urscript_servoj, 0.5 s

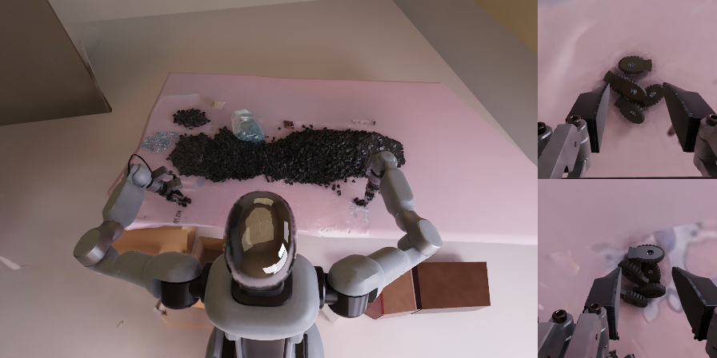R joints -7 40 -25 61 159 19 82, 537 -452 39, 0 0 -100, -97 25 0, 41. L joints 21 -27 17 -69 -12 15 68, 502 430 41, 18 -37 -91, -91 -42 0, 44. Camera -196 -27 1273, 56 3 -83, 5 -100 0
servoj([-0.1279, 0.6903, -0.4408, 1.0674, 2.7732, 0.3247, 1.4377]) # right
rq_move(150) # right
servoj([0.3687, -0.4692, 0.3050, -1.2087, -0.2165, 0.2576, 1.1915]) # left
rq_move(142) # left

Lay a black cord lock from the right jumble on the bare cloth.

servoj([-0.1894, 0.7143, -0.3472, 1.0402, 2.7192, 0.2883, 1.4374]) # right
rq_move(151) # right
rq_move(145) # left
